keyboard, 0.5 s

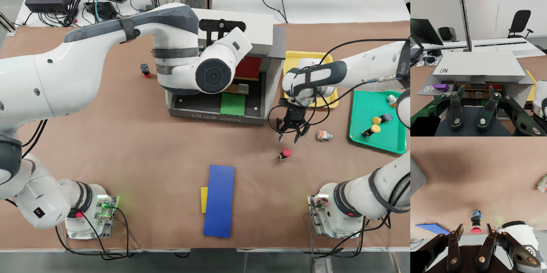R 356 958 333, -10 72 -69, 99 0 -15, 60. L 50 609 528, 10 64 76, 99 -1 -12, 65. Camera 1042, -1 94 35, 100 1 0

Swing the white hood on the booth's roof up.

R> f1 L> d5 f15 w17
